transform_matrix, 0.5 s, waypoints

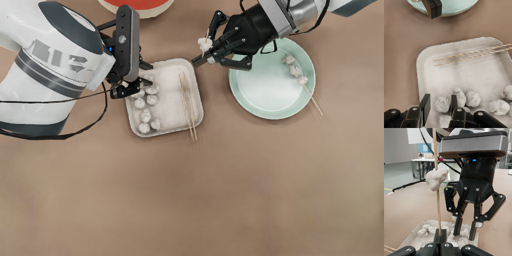R 275 -53 96, -47 86 -22, 88 48 0, 3. L 266 52 35, 0 -56 -83, -100 0 0, 30. Camera 1 -1 858, 19 -5 -98, 0 -100 5
right matrix: -0.103 0.878 -0.467 0.275 0.190 0.478 0.857 -0.053 0.976 0.000 -0.216 0.096; gripper: 0.003
left matrix: 0.001 -1.000 0.001 0.266 -0.828 -0.001 -0.561 0.052 0.561 0.000 -0.828 0.035; gripper: 0.030

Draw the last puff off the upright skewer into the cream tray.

right matrix: -0.102 0.879 -0.466 0.275 0.188 0.477 0.858 -0.054 0.977 0.000 -0.214 0.096; gripper: 0.000
left matrix: -0.018 -1.000 -0.013 0.274 -0.779 0.022 -0.627 0.021 0.627 -0.001 -0.779 0.114; gripper: 0.044
